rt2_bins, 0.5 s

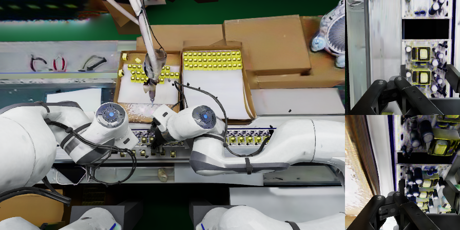R 330 43 -17, -1 53 -85, -100 -1 0, 58. L 329 183 -19, -1 25 -97, 100 2 -1, 58. Camera 191 -54 762, 29 1 -96, 0 -100 -1

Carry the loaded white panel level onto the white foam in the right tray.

0 126 128 137 128 128 128 204 127 127 138 128 128 128 203
